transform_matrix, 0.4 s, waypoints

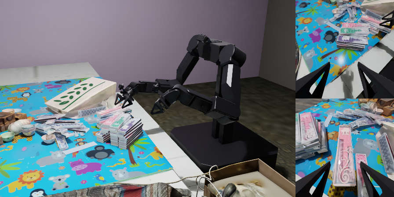R 602 -168 111, 75 30 -59, 38 -93 1, 77. L 522 276 234, 57 -43 -70, -60 -80 0, 72. Camera 1076 1686 853, -32 -88 -34, -94 34 0
right matrix: 0.548 0.376 0.748 0.602 0.227 -0.927 0.299 -0.168 0.805 0.006 -0.593 0.111; gripper: 0.077
left matrix: 0.560 -0.601 0.571 0.522 -0.420 -0.799 -0.429 0.276 0.714 0.001 -0.700 0.234; gripper: 0.072

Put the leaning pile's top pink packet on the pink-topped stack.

right matrix: 0.559 0.376 0.738 0.600 0.230 -0.926 0.298 -0.167 0.796 0.003 -0.605 0.105; gripper: 0.078
left matrix: 0.559 -0.601 0.571 0.523 -0.419 -0.799 -0.430 0.276 0.715 0.001 -0.699 0.234
